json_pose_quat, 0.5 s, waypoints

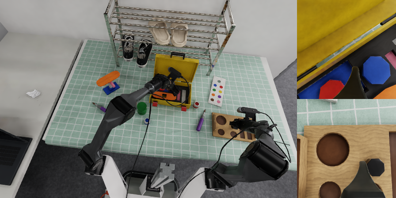R 277 -433 63, 46 -4 -89, -5 -100 2, 41. L 476 -65 66, 45 -36 -82, -63 -78 0, 61. Camera -117 40 910, 50 3 -87, 11 -99 3
{"right": {"position": [0.277, -0.433, 0.063], "rotation": [0.017, 0.971, -0.023, 0.236], "gripper": 0.041}, "left": {"position": [0.476, -0.065, 0.066], "rotation": [0.099, 0.899, -0.317, 0.286], "gripper": 0.061}}

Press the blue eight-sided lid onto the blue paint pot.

{"right": {"gripper": 0.042}, "left": {"position": [0.479, -0.069, 0.051], "rotation": [0.101, 0.900, -0.313, 0.287], "gripper": 0.060}}
